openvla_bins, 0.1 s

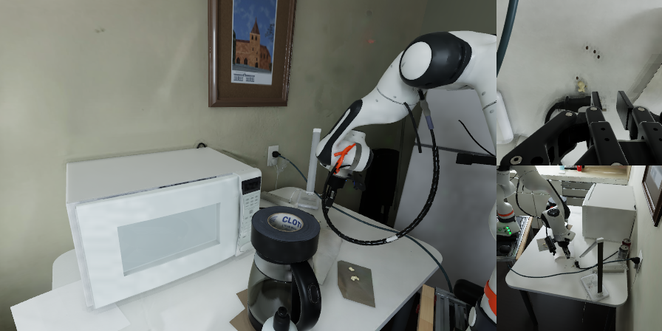R 329 183 1020, -18 92 36, -35 28 -90, 23. Camera 551, 4 -95 -30

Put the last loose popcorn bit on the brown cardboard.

128 127 130 128 128 129 65
